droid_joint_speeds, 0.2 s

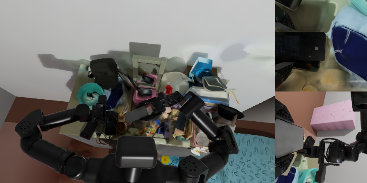R joints -51 -53 43 -121 -48 31 68, 315 -2 238, -34 84 -42, 93 37 -1, 68. L joints 93 107 76 -131 157 18 68, 302 200 23, 2 -11 -99, 17 -98 11, 72. Camera 35 -7 1129, 43 3 -90, 10 -99 2

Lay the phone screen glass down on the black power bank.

[0.00, 0.00, 0.00, 0.00, 0.00, 0.00, 0.00, 0.50, 0.00, 0.00, 0.00, 0.00, 0.00, 0.00, 0.00, 0.21]
